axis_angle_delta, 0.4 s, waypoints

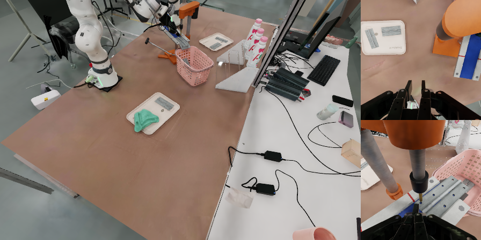R 310 -14 217, 67 23 -71, 32 -95 0, 0. L 286 254 397, 1 0 -100, -40 -92 0, 23. Camera 845 -1154 858, -22 54 -81, 90 44 5

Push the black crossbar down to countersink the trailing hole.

right position: -4.6 -1.9 1.7; rotation: -0.09 0.86 -0.51 3.3; gripper: 0.0
left position: 4.1 -1.6 -1.1; rotation: -0.96 0.20 0.19 15.3; gripper: 2.2
